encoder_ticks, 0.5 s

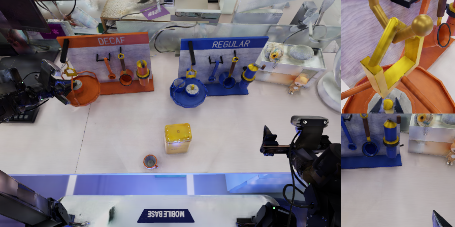R joints -19 26 32 -31 -18 -8, 235 -327 209, 91 1 -42, 1 -100 0, 87. L joints 23 101 61 -3 52 40, 442 338 127, 70 -57 -43, -63 -78 -1, 10. Camera 0 -5 716, 48 -2 -88, 1 -100 2
1836,2340,2416,1696,1840,1952,87,2310,3197,2740,2013,2642,2502,10

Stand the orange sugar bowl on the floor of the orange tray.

1836,2340,2416,1696,1840,1952,87,2309,3201,2736,2022,2627,2503,0
